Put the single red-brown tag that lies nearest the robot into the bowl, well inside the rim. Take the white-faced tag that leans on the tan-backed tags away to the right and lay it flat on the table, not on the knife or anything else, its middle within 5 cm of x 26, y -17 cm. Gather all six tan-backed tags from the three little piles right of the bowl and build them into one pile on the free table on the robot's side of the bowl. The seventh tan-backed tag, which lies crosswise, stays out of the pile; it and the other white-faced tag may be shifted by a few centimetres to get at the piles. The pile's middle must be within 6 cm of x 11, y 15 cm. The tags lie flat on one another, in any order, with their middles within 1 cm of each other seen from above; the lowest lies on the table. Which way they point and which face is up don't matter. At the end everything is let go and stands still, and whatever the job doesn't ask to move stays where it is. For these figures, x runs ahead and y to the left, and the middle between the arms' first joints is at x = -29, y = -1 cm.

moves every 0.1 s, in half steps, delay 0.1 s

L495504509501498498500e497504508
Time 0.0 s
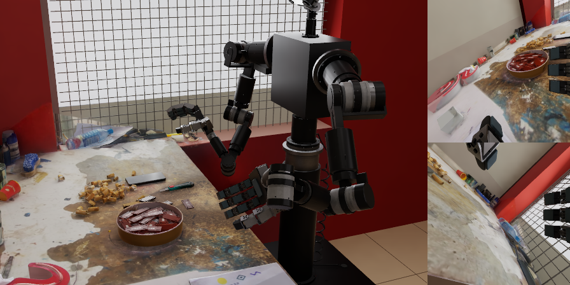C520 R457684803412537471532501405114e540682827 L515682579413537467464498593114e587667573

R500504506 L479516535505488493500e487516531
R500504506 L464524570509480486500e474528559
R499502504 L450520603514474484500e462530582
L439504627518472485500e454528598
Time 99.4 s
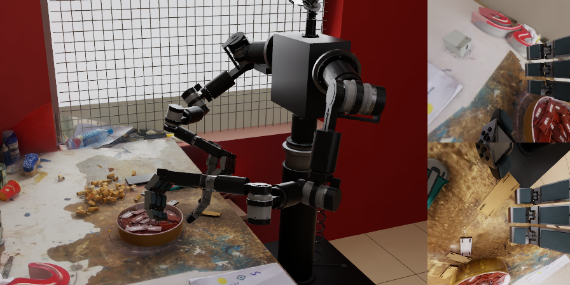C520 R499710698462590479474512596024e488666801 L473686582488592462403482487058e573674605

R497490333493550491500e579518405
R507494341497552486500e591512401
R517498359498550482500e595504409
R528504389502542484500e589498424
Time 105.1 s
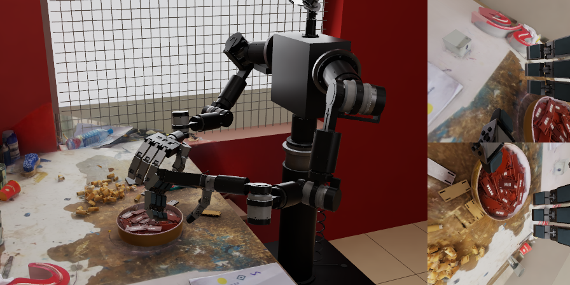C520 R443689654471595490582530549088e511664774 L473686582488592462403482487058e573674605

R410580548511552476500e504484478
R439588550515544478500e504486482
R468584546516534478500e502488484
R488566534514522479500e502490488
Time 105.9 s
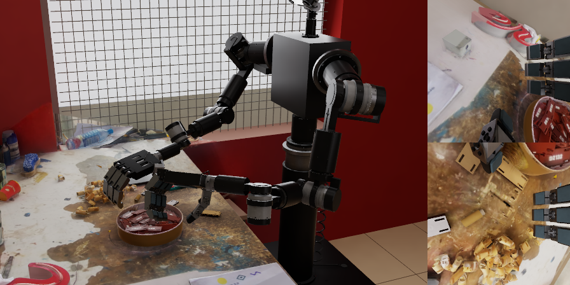C520 R428712667492599512598506516088e512660769 L473686582488592462403482487058e573674605

hold
hold
R501502496
R505506493
R506506489
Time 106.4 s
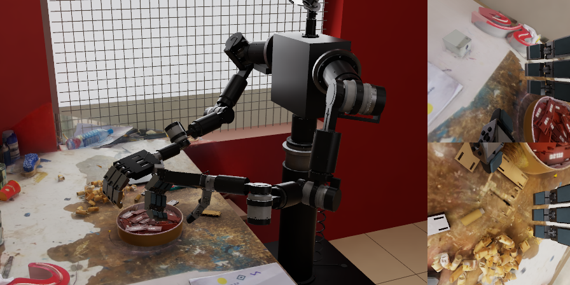C520 R428712667491599513598506516088e512660768 L473686582488592462403482487058e573674605

R505504491
R505502493
R502502494500498500500
R502504494
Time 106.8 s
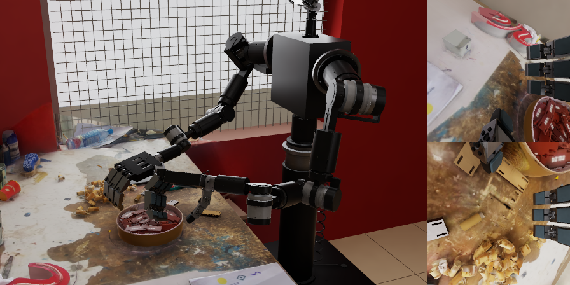C520 R429713666492599513598506517088e512658766 L473686582488592462403482487058e573674605

R501504496
R502502494
R501502496
R501502496
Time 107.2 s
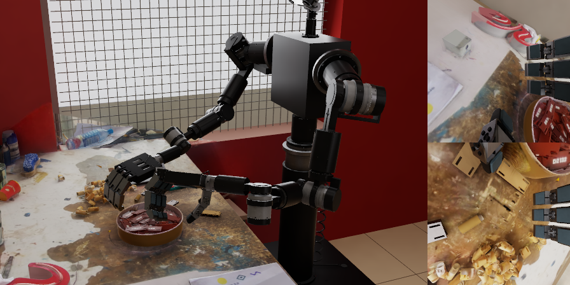C520 R429714665492599513598506517088e511657765 L473686582488592462403482487058e573674605

R501502496
R502502494
R502502494
R501502496498498499500
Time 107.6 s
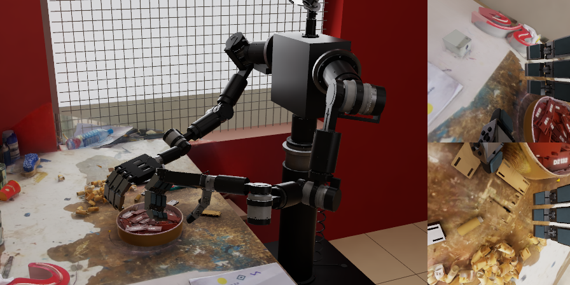C520 R430715665492599513598506517088e511656765 L473686582488592462403482487058e573674605

R501502496
R501502498
R501502496
hold
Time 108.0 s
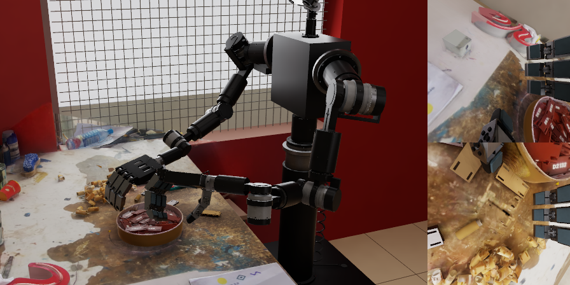C520 R430715663491599513598506519088e510655764 L473686582488592462403482487058e573674605

hold
hold
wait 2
R500504500
R499508502
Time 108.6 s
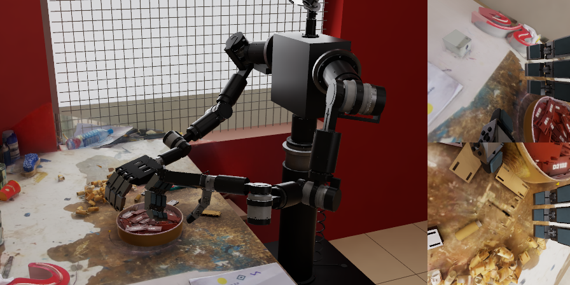C520 R431716663491599512598506519088e509655764 L473686582488592462403482487058e573674605

R499508502
R499506502
R500506500
R500506500
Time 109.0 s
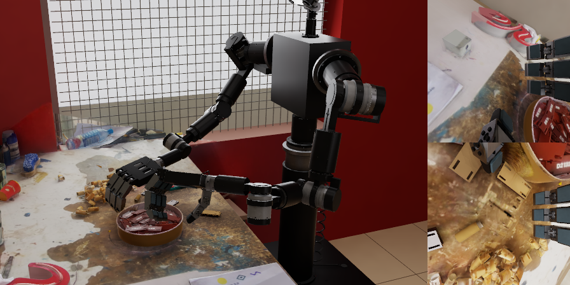C520 R431717663491599512598506519088e508654764 L473686582488592462403482487058e573674605

R500504500
R499504502500502500500
R499504502
R500504500
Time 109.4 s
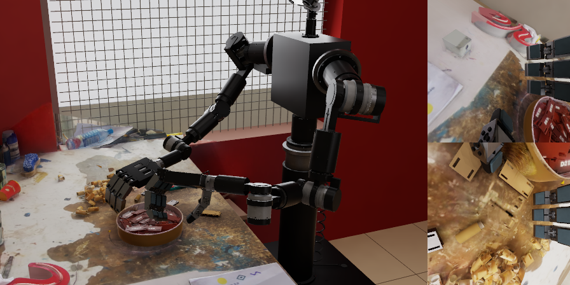C520 R430718664492599513598506518088e507653765 L473686582488592462403482487058e573674605

R500504500
R500506500
R499506502
R497504501
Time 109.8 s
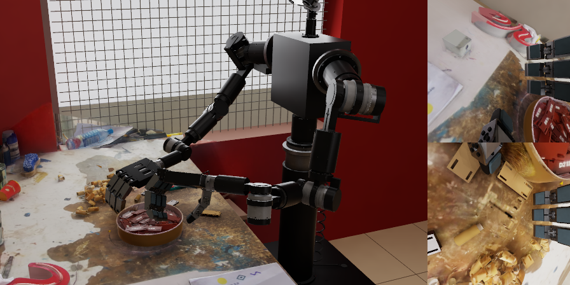C520 R430718663491599511598506518089e505652765 L473686582488592462403482487058e573674605

R497504501500502500500
R497506501
R499504502
R499502504e504502499
